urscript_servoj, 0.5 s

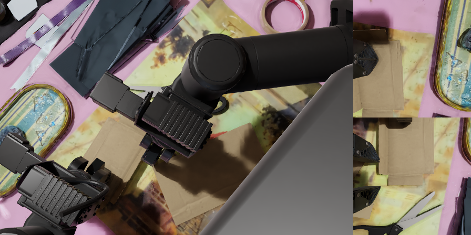R joints -18 -24 51 -105 -109 51 -83, 265 -19 27, 10 9 -99, 26 -96 -6, 42. L joints -5 32 -32 -107 117 41 79, 290 105 22, 5 -19 -98, 25 -95 19, 0. Camera 151 48 898, 14 -13 -98, -70 -72 0
servoj([-0.3065, -0.4150, 0.8948, -1.8346, -1.8975, 0.8839, -1.4513]) # right
rq_move(156) # right
servoj([-0.0877, 0.5575, -0.5596, -1.8705, 2.0412, 0.7077, 1.3754]) # left
rq_move(255) # left

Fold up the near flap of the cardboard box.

servoj([-0.3775, -0.4425, 0.9472, -1.8476, -1.9722, 0.8371, -1.4761]) # right
rq_move(158) # right
servoj([-0.1061, 0.5855, -0.5956, -1.8747, 2.0526, 0.6763, 1.3636]) # left
